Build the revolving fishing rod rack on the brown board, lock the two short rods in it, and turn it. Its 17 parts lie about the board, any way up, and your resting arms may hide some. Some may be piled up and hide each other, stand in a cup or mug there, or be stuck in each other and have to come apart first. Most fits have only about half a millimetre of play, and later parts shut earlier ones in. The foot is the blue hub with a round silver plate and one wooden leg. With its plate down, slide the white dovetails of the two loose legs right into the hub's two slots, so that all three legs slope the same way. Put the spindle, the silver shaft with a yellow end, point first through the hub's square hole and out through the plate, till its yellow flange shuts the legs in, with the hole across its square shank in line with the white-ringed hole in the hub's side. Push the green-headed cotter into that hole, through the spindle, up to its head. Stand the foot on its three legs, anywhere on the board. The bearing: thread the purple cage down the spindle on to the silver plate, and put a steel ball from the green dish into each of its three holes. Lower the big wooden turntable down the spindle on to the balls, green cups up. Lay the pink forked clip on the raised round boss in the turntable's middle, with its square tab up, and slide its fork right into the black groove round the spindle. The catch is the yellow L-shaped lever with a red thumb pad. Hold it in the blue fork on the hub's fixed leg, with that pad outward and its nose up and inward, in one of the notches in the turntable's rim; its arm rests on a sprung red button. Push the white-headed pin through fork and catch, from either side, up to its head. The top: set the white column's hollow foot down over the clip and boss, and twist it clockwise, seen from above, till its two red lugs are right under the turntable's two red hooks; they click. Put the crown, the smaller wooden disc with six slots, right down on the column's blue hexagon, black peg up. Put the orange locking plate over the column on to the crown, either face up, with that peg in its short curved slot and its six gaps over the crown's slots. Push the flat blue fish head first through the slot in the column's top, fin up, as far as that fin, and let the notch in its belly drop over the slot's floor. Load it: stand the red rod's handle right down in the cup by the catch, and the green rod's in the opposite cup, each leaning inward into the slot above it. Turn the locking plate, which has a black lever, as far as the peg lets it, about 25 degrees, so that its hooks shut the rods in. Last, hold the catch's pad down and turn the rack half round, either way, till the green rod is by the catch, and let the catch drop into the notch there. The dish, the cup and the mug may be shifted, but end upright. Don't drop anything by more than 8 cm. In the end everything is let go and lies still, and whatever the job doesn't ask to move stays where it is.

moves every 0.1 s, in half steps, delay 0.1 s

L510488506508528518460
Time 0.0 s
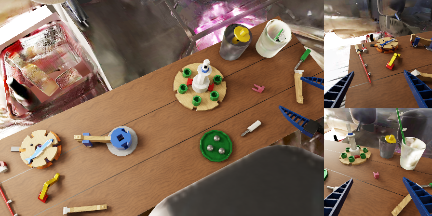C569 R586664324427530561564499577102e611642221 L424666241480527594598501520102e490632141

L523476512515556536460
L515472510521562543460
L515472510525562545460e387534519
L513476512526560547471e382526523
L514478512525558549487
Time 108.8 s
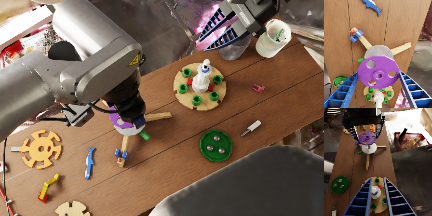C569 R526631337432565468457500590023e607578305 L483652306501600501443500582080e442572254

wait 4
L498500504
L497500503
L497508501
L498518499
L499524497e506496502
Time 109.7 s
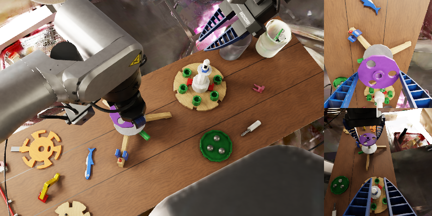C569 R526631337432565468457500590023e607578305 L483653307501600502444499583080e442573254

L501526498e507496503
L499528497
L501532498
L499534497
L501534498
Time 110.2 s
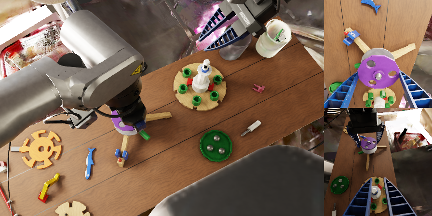C569 R526631337432565468457500590023e607578305 L483660307501600502444499583080e443574255

L501528498
L502522496
L501512498
L501506498
hold
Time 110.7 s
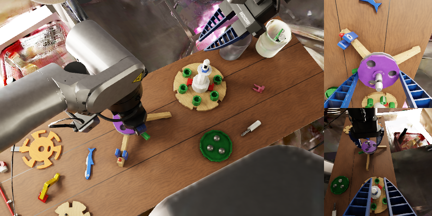C569 R526631337432565468457500590023e607578305 L483665306501600502444499583080e443576256

hold
hold
L500502500500500500514
L500500500500500500513
L500500500500500500511
hold
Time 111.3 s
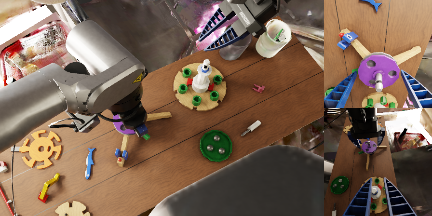C569 R526631337432565468457500590023e608578305 L483665306501600502444499583091e443576256

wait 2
L501488498
L501476498
R510530461506496490511 L500462500
R521560422515492478511 L499454502
R530572395517486470507 L498470504
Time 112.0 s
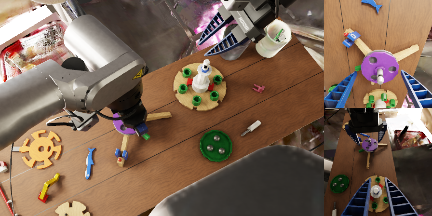C569 R527634333435570470457498590030e610576303 L483660306501600501445500583091e443575255

R529570393518486466500 L497488503
R525568396521484465500 L498498499
R525568396521482465500
R522574399520482467500
R518578402517482468500
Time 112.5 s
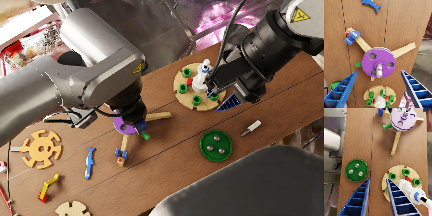C569 R534653309464591480447497584033e615572297 L483658306501600502445499583091e443573255

R512588408514484471500 Le505490498
R507594419511484472500 Le507490499
R503558445504488484500e460546540
R502520473498494495500e490530513
hold
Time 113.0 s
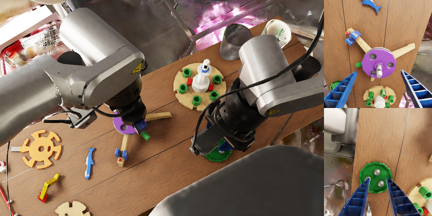C569 R537671292485598487438501578033e607578305 L483658306501600502444499583091e444572255

hold
hold
hold
R497518497
R496536494
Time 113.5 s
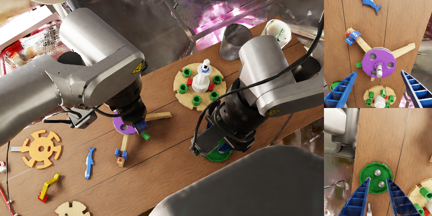C569 R536672292485598487438501579033e607580305 L483658306501600502444499583091e444572255

R496544490
R497540490
R499522493497498501467
R502508496499498502467
R500502500500500500480
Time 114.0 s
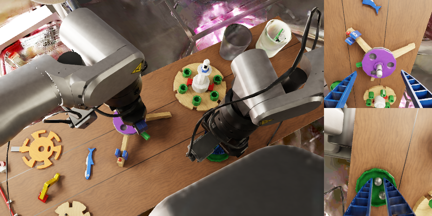C569 R535679291484598487438501578018e605584307 L483658306501600502444499583091e444572255

R502502501500500500486
R503502499500500500486
R503502499500500500486
R503480499
R503458499
R497466503
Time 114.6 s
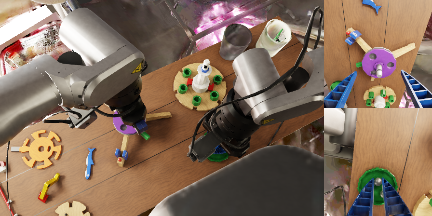C569 R536677290485598486438502578015e606583307 L483658306501600502444499583091e444572254

R496486505
hold
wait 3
L497492492494478493500
L494484483489458485500
L484484481484444481500
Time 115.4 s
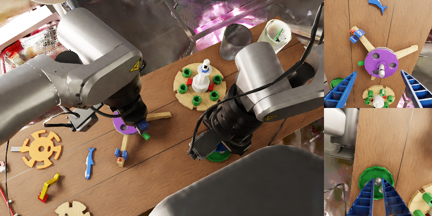C569 R535674291484598487438501578015e606581306 L483657305505600499436504577091e442572254

L480492479483438478500
L476498479479434476500
L472500480477430476500
R462458513 L467502480475428477500
R425416526 L464502481473428476500
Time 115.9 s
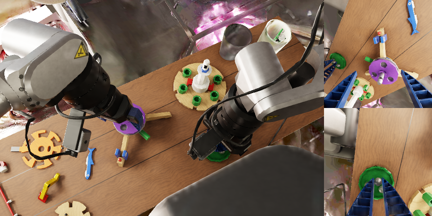C569 R535673291485598486438502578015e604581307 L479655299528595491408530527091e432574247

R382410545 L462502482471428475500
R371428547 L458502485471428475500
R361450545 L458502487471428475500
R358462546 L456500486469428476500
R378492539 L454498486467430476500
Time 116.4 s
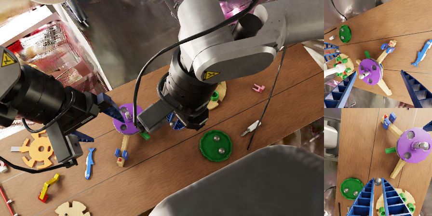C569 R507656301485598487437501578015e582579314 L470654295554584494423547458091e420579236

R398518532 L454498486467432474500e459530442
R445538519 L451496489467432474500e460530438
R477542508e475502498 L450492490468432472500
R497536503e494492498 L447488492466434471500
R501526503 L443490492465434470500
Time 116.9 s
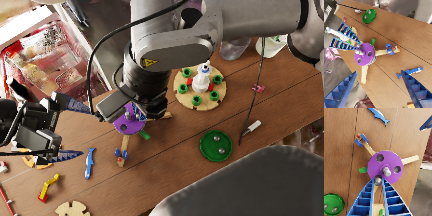C569 R490661306484598486437500578015e564582316 L458652292572569511476539411091e410584222

R500512500 L439488497465434469500
R500506500 L434484497467434469500
L424476497468434467500
Re499484497 L419470497467436465500e488506439
Re499484497 L447484498480462481500e493508465
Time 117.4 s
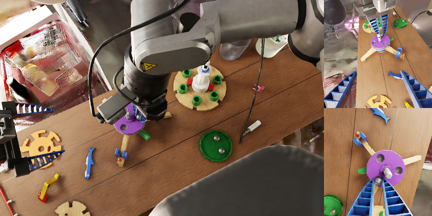C569 R490663306484598486437501578015e563581315 L443647292576553537540507408091e406584209

L481494499496490494500
hold
hold
hold
hold
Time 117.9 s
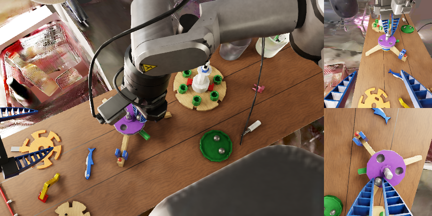C569 R490663306484598487437501578015e563580315 L438645292575551542549500413091e406585205

hold
hold
hold
R500500500500502500514
R500500500500502500507
R500500500500500500505
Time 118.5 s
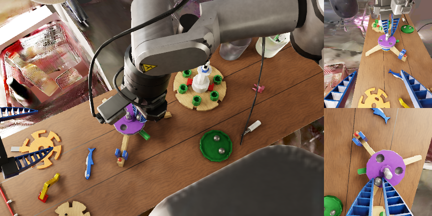C569 R490663306484598487438501578019e563580315 L438645292575551542549499413091e406585205

hold
hold
hold
R504482502
R507466505
R531474508504488502512
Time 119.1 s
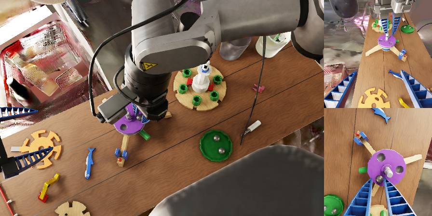C569 R490661306485598486438501578022e565579315 L438645292575551542549499413091e406585205

R555494507509478499512
R586520507515460495508
R601534502517442494500
R611534491515434491500
R613526483515430491500
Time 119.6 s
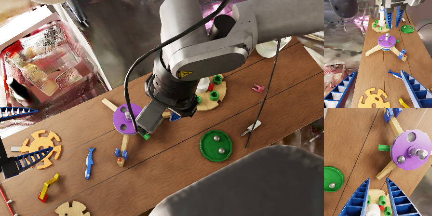C569 R508663307490599493414495551033e577577314 L438645292575551542549499413091e406585205

R616520476513430490500
R618518466508428490500
R604526462506438491500
R589538461505450493500
R552526474502472496500
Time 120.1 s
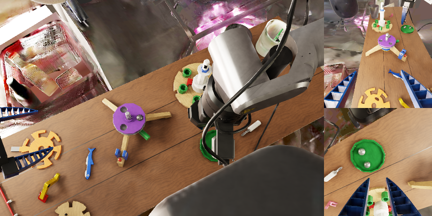C569 R535669301500600500400500492033e595575310 L438645292575551542549499413091e406585205

R521510487499494497500
hold
hold
hold
R500518500
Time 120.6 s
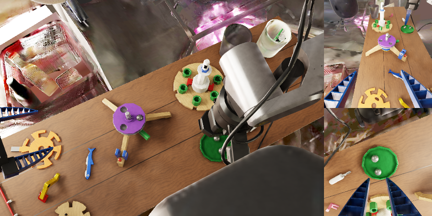C569 R539671299501600500401501485033e598576309 L438645292575551542549499413091e406585205

R499538497498500499500
R503544493
R504542495
R503524497498500499467
R502510496498500499467
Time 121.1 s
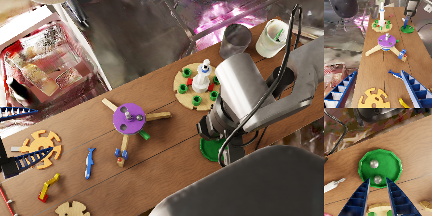C569 R539679298501600500401501485027e597580311 L438645292575551542549499413091e406585205

R498502499500502500480
R498500499500502500487
R500500500500500500487
R500502500500500500487
R500480500
R498456499
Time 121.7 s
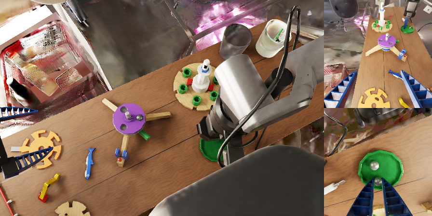C569 R540679298502600499401502486015e596580311 L438645292575551542549499413091e406585205

R497466503
R496488505
hold
hold
R458460502
R416422505
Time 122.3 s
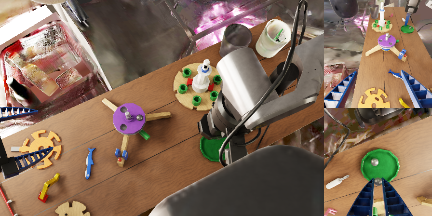C569 R539673297503600499401502486015e595577310 L438645292575551542549499413091e406585205

R374416513502498505490
R364432511
R358448509
R354456508
R358472505e369484481
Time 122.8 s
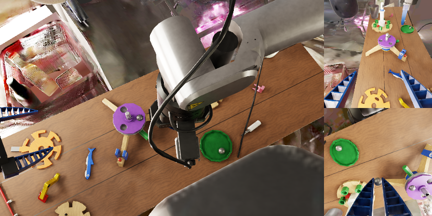C569 R509657299502600499401501486015e570573313 L438645292575551542549499413091e406585205

R360484504e372486470
R387504508504500502490
R412520505
R451534504
R478540502
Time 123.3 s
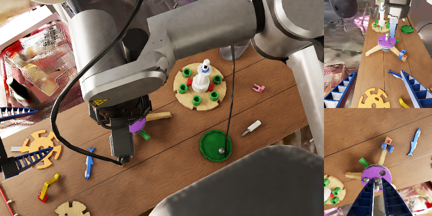C569 R481657300500600500401500485015e544573308 L438645292575551542549499413091e406585205

R496534500e486494492
R499524497e489484491
R500508504
hold
hold
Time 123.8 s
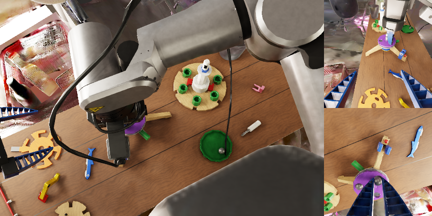C569 R479663301501600500401501485015e541573307 L438645292575551542549499413091e406585205

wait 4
R500500500500500500515
R500500500500500500515
R500500500500500500512
hold
hold
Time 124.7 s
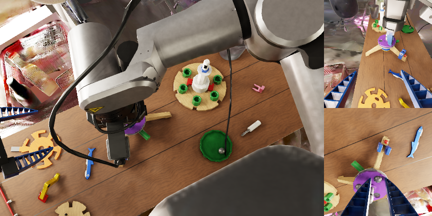C569 R479663300501600500401501485027e541573307 L438645292575551542549499413091e406585205

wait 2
R500484500
R499466502
R517446500500508500494
R538436498499516502494
R577456490499526502500
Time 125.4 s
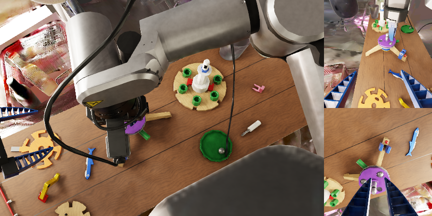C569 R482656300501600499401501489025e545569307 L438645292575551542549499413091e406585205

R609480486499536502500
R629504481497538501500
R629516481497538501500
R629528481497536501500
R627534480496536500500
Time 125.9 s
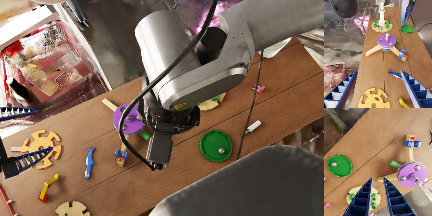C569 R509654296498600498402499522023e570563310 L438645292575551542549499413091e406585205

R625544480496536500500
R621550478496536500500e616532487
R612566474496536498500e601544485
R599580473494534498500
R560554479494518498500
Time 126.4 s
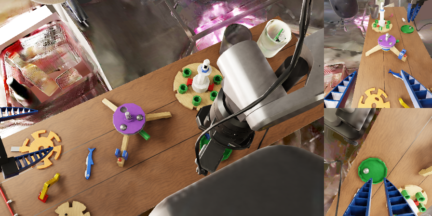C569 R537667292496600497414498552023e596568308 L438645292575551542549499413091e406585205

R526520489496506498500
hold
hold
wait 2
R500518500
R501536498
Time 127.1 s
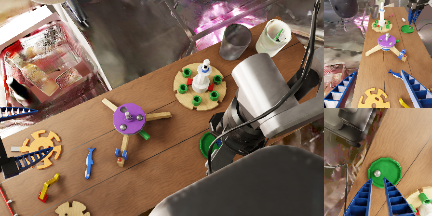C569 R542672290496600495417499556023e601571307 L438645292575551542549499413091e406585205

R502542494
R502538494
R502522496498502499478e502524505
R503508497498502499478e506516500
R500502500499500502486
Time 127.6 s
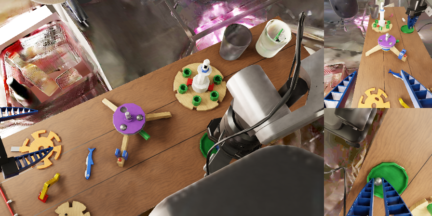C569 R543679289496600495417500556015e599576309 L438645292575551542549499413091e406585205

R499502502500500500486
R499502502500500500486
R499478502
R499456502
R496466505
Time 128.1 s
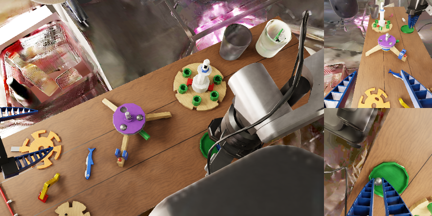C569 R543677289497600494417501556015e600575308 L438645292575551542549499413091e406585205

R496488505
hold
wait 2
R483458541500494500490
R469418580500488500490
R436404610505486504490
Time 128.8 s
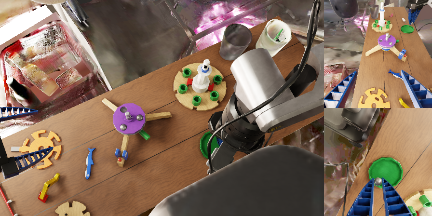C569 R542669293498600492415502552015e600572307 L438645292575551542549499413091e406585205

R422414606506482502490
R400428593504478502490
R387438581501476503490
R370456559501474503490
R362470543502474501490
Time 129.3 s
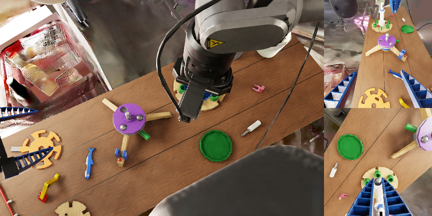C569 R520651316498600494406500534015e583568310 L438645292575551542549499413091e406585205

R355494512500474500490
R354510492499474502490
R370536469500476500490
R384554457500482500490e382522471
R428558464500488500490e424516475
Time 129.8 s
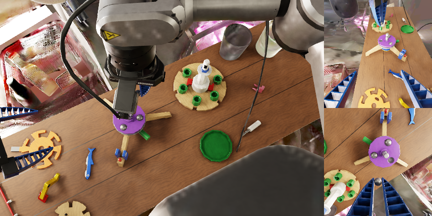C569 R486653316499600494401500512015e552572311 L438645292575551542549499413091e406585205

R469550485
R493536497
R497528497
R500514500
R500506500e495492496
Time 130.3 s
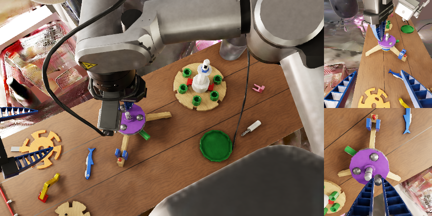C569 R479662312499600494400500508015e542576308 L438645292575551542549499413091e406585205

Re495490496
hold
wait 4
R501502498
R499504497
R501502498500500500514
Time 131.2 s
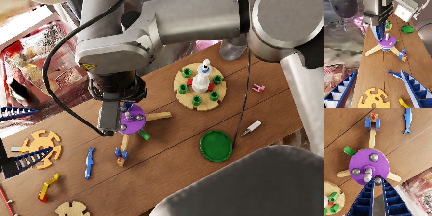C569 R479663312499600494400500509015e542575308 L438645292575551542549499413091e406585205

R501502498500500500514
R500500500500500500512
hold
hold
hold
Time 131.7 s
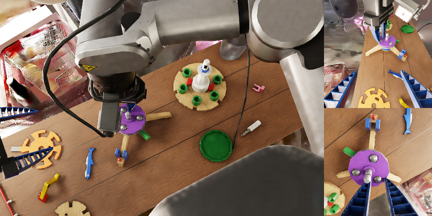C569 R479663312499600494400500508027e542574308 L438645292575551542549499413091e406585205

hold
R501482503
R501462503
R533458520505512493515
R568468534510524487515
R604484547520542478510e537458500
R617492552528556473500e529462497
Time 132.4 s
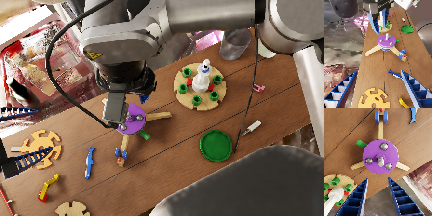C569 R488657317506600499403506522041e546570308 L438645292575551542549499413091e406585205

R619496553535560471500
R612498548539560473500
R609506546542558476500
R606516547545556479500e509514510
R586528537534540486500e512530518
